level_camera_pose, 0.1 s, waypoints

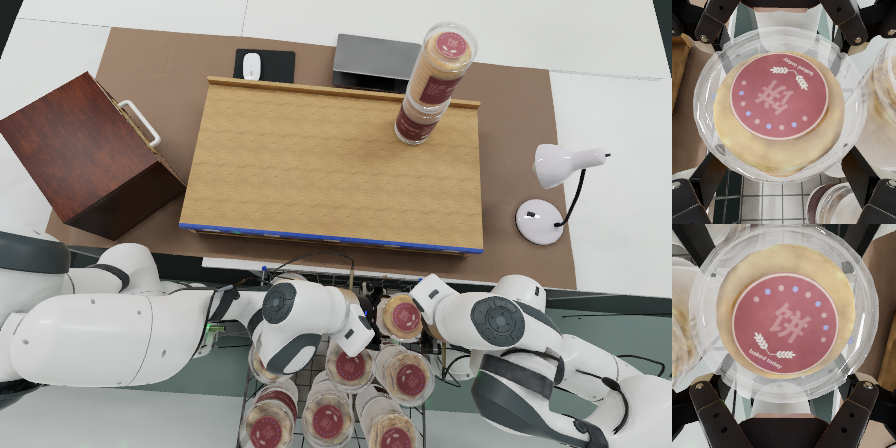R 235 808 -11, -4 100 -1, 11 1 99, 88. L 158 807 -6, 67 74 -7, -9 -1 -100, 88. Camera 970, 4 96 27, 100 -4 0
R559702247496600499511501599088 L539702249567574493491499400088

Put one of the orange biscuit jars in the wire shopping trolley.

R563695248493600500508500600088 L531695252567574495492500400088
